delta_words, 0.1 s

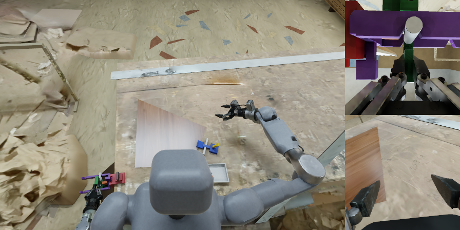R 329 994 735, -69 54 49, 58 -1 82, 87. L -405 1127 309, -13 42 90, -99 1 -14, 12. Camera 1141, 2 82 57, 100 -2 0

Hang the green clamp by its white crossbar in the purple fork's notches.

R right 0 close 1 L down 5 tipaway 0 close 12
